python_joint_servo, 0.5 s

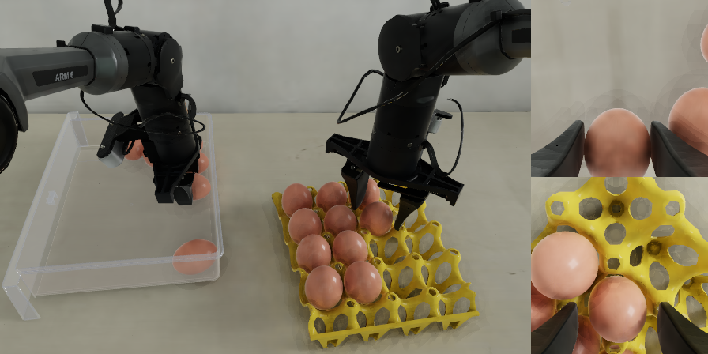R joints 20 124 -93 1 63 57, 401 -152 68, 0 0 -100, -61 -79 0, 53. L joints -20 142 -118 -3 62 -105, 489 114 28, 12 -8 -99, 99 -6 13, 43. Camera 14 3 457, 75 -1 -66, -1 -100 1
right.servo_j([0.350, 2.159, -1.628, 0.015, 1.103, 0.997])
right.gripper.move(0.053)
left.servo_j([-0.356, 2.482, -2.056, -0.045, 1.078, -1.827])
left.gripper.move(0.043)

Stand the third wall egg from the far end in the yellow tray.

right.servo_j([0.352, 2.157, -1.618, 0.016, 1.091, 0.992])
right.gripper.move(0.052)
left.servo_j([-0.360, 2.491, -2.061, -0.032, 1.065, -1.836])
left.gripper.move(0.036)
